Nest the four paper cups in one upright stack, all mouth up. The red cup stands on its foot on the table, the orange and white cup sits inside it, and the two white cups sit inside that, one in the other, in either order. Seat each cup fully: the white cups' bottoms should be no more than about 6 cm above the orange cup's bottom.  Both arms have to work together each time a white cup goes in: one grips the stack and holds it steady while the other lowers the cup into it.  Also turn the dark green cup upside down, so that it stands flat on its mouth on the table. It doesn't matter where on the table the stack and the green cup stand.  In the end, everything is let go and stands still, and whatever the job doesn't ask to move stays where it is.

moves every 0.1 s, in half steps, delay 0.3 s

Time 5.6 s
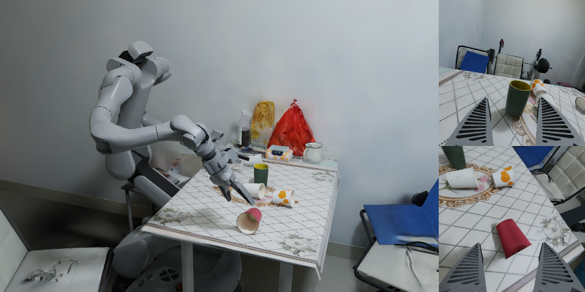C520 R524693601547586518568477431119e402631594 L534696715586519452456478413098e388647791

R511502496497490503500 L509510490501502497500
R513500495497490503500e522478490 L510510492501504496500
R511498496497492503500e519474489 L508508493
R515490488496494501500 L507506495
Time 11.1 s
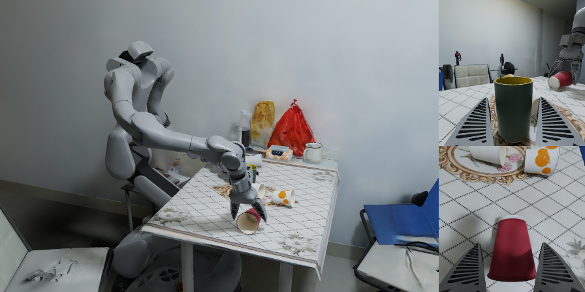C520 R533713604521593530594490466118e432625599 L539708695563505422422500437097e422658792

R499502498498500501491 L502500499500500500491
R499502496498500501491 L502500499500500500491
R498502494498500501491 L500500500500500500491
R498502494498500501491 L500500500500500500491
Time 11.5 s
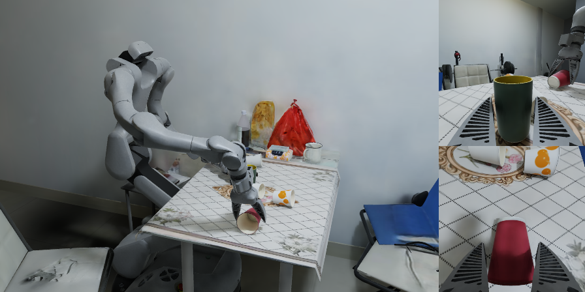C520 R534714605521593530594489466105e433625600 L539708694563505422422501437083e422659792

R498502494498500501491 L500500500500500500491
R498502494498500501491 L500500500500500500491
R498502494498500501491 L500500500500500500495
R499502496498500501491 L500500500500500500495
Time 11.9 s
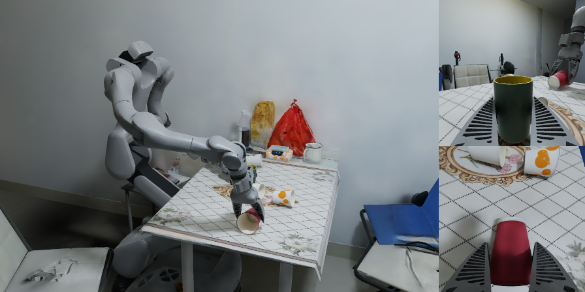C520 R534713605521593530594489466090e433625600 L539708694562505422422501438071e422659792

R499502496500500500491 L500500500500498500495
R499502498500500500491 L500500500500498500506
R499502498500500500495
R497502499501500502495
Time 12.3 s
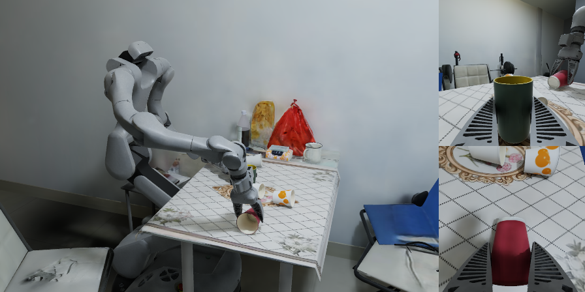C520 R534714605521593530594489467084e433625600 L539708694563505422422501437071e422659792

R498486501497496499495 L500480500506500494500
R499472503492492496506 L501460502511498490500
R498454505489488493500e471470466 L503446508514496485500
R494444506488486491500e467462461 L503444509515496484500
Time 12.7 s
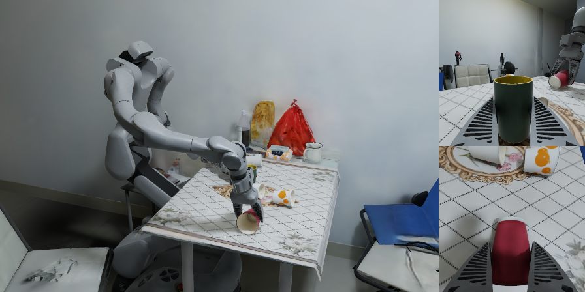C520 R534713604521593529594489467083e433624599 L539707694563505423422502437071e421658792

R503448503490492491500 L503466508517498481500
R503470501496496495500 L500490506517500481500
R498488501497498499500 L499500504514500485500
R498488501497496499500 L501502504512500487500
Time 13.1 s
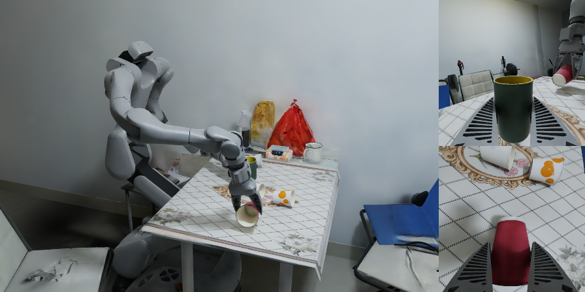C520 R533705606523594525596483476083e428620595 L540697694565505424425516436071e417657795

R498488501497496497500e493478487 L501502502512502487500
R498490501e493476486 L501502502512502487500
R505478502499498496500 L503500503512500485500
R505484502 L503500503506500492500
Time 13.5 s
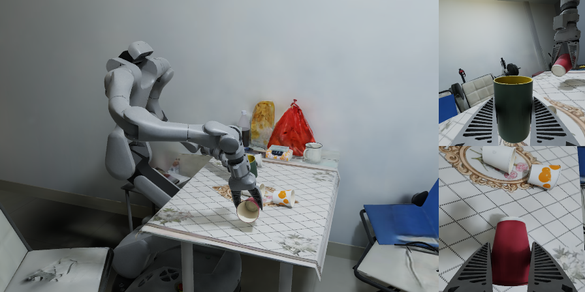C520 R532703606524594523596481479083e427618593 L540697695565506425427531439071e417656796

R501496502 L503500501528502466500
L503500501554506438500
L503494503563506427500
Re502482493 L504494505563506427500
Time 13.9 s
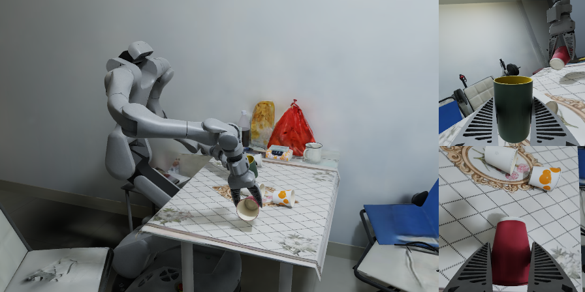C520 R533700606525594522596479481083e426615591 L540697695565506425431545443071e418656797

Re502480493 L503490503562506425500
R509486497 L505494507564506424500
R507490502 L504496505563506427500
R501498504 L505494507561504427500
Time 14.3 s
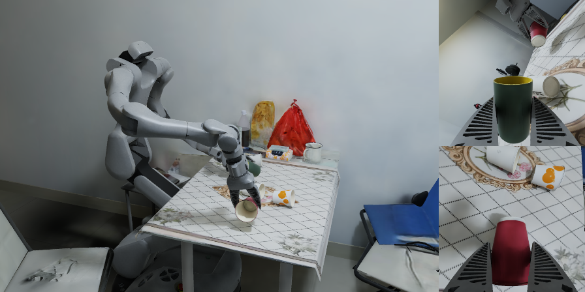C520 R532702607524595522596480481083e425614590 L540697695565506424465591478071e420654800

R501500504 L506494506552504437500
R499500504 L506492504543502448500
R500500506e503488497 L506494504524500472500
R500500506e503488497 L503492503506500492500
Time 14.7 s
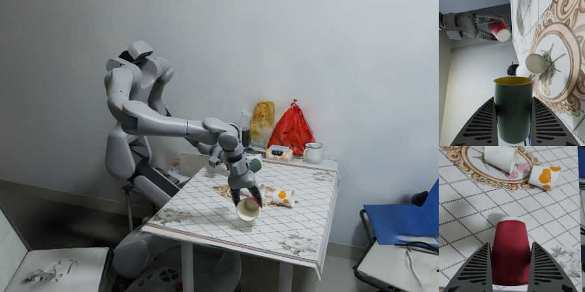C520 R533700606525594521596479480083e426613590 L540697695565507424516596522071e422652804

R507490502 L501496504
R506492504 L501498504
R502496506
R502498506
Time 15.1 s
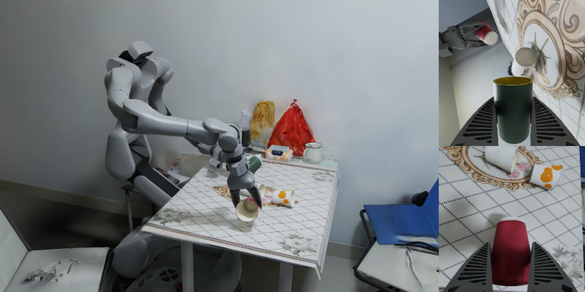C520 R532701606525595521596480480083e426612589 L540697695565507424532588535071e423651805

R502498506 L503498503
R502498506 L503498503
R502498506
R502498506
R501498504
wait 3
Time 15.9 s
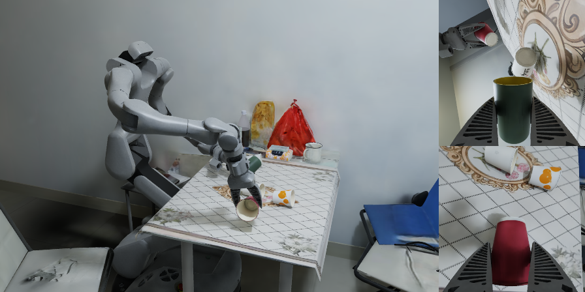C520 R532700606525594522596479480083e426611589 L540697695565507424533588535071e423651805

R497500514497492497500 L492496507503498497500
R490504525491484493500 L483494512504498492500
R477510531485476488500 L472494516507498489500
R469514537483472487500 L467494520509498488500
R465516538483470487500 L462492524512498487500
R467516537482470485500 L457492528514498485500
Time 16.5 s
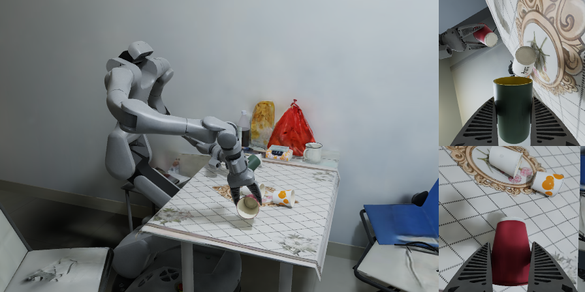C520 R532700610527594520596474489083e423611588 L538695697566506425535586537071e420650806

R468514535481472483500 L453492529512498485500
R469514532481472483500 L454494531512498485500
R470512530479472484500 L454496531514498485500
R473512531479472484500 L456498531514496485500
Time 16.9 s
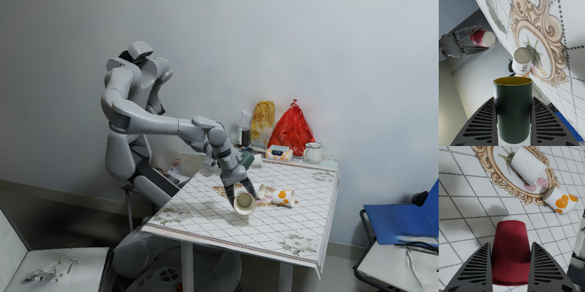C520 R527701618535593515592464512083e415611586 L531693702568505427543579544071e414647809

R475510532481472483500 L455498529514496485500
R476510528481472483500 L455498529514496485500
R476508528479474482500 L455500529514498485500
R476508528479474482500 L457500528512498485500
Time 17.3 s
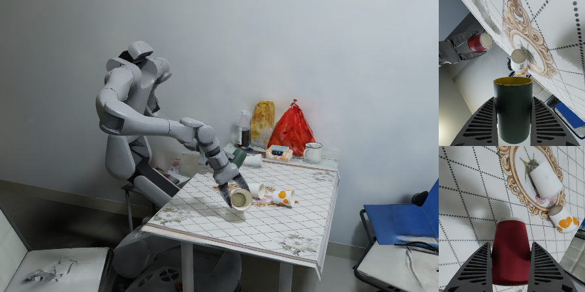C520 R523702624544589510582455536083e407611585 L523692708570504429550569552071e406642812

R480508528479474482500 L458506530514496485500
R482508526479476484500 L458510530514496485500
R482506526479476482500 L459512527514496485500
R483504523479476482500 L458512526514496485500
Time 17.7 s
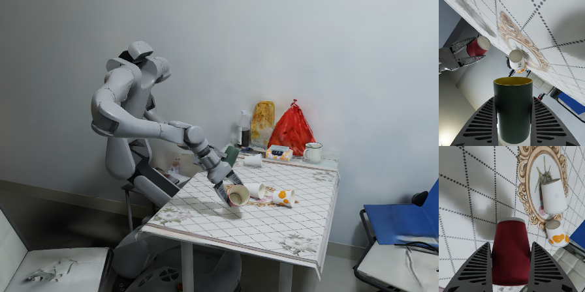C520 R520702630555583506566452558083e400611584 L515691714572502430556558559071e400639813

R483506523479476482500 L457512524512496487500
R485506524479476482500 L459516521512496487500
R483510523479478482500 L461518520514496486500
R485508522477478483500 L462518520514496485500
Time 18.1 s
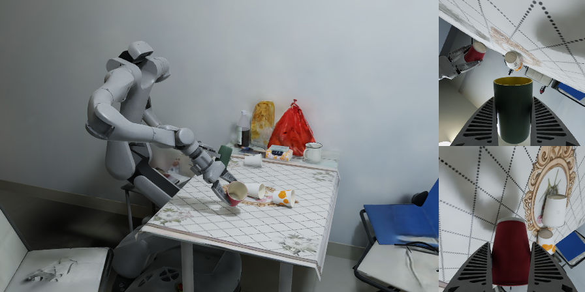C520 R519702634565576504548455575083e394613585 L508692720574500433560545566071e395637811

R487508522477478483500 L464520519514496485500
R488506521477478483500 L466522517514496485500
R488508521477478483500 L469522515514496485500
R488510521474480482500 L473524514514496485500
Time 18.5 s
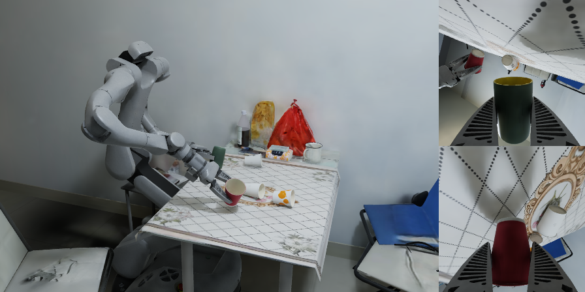C520 R517702639574567504528464589083e390615586 L500696724576498434563532571071e391637808

R490512519474480482500 L476526511514496486500
R490512519475480483500 L479528507514496486500
R492512518476480485500 L483528506512496487500
R491514516478484487500 L489526504510496488500
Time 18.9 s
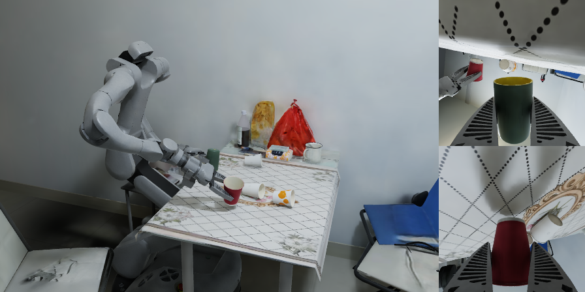C520 R516702642583556505509479597083e387617587 L494700728577497436563517575071e389640804

R491514510485490493500e492516507 L494516500506498492500
R492518507490492495500 L497514499504498494500
R492522507490492495500 L497516497506500494500
R492520507492494496500 L497514497504500494500e500518470
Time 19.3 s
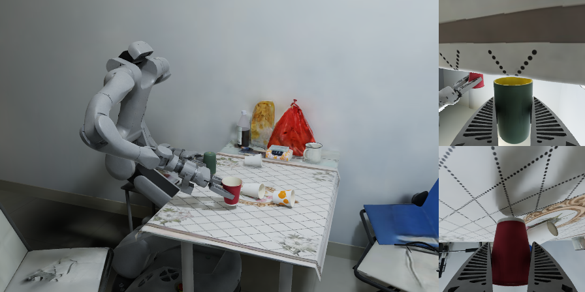C520 R516703645588548507495494600083e386620588 L491705729578495438562506578071e390644799

R496514508 L499508496e496514470
R497512503 L500504494501498497500
R497512503 L501504497
R495512504 L498504494
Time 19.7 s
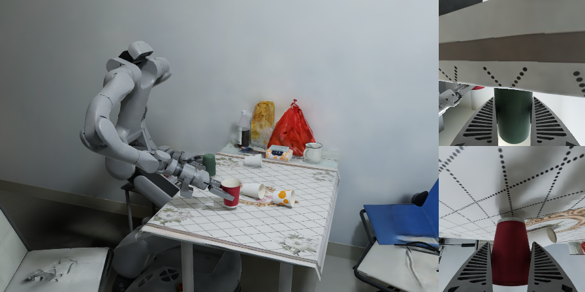C520 R515706646589546508491501600083e386622589 L490708730578495438563500578071e392647795

R496512506 L499504496501500497500
R498508505 L499504496
R498504505 L498504494502502499528e491504480
R496502506 L497502492500502500528e488502479
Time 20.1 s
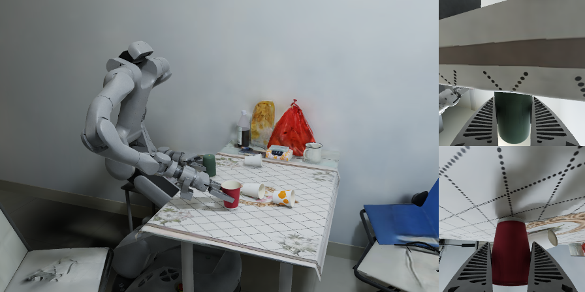C520 R515708645589546507491501600083e386623590 L490708730579494439562499579071e391648793

R496502506 L499502490498500501518
R497502503 L502502495
R497502503
R497502503
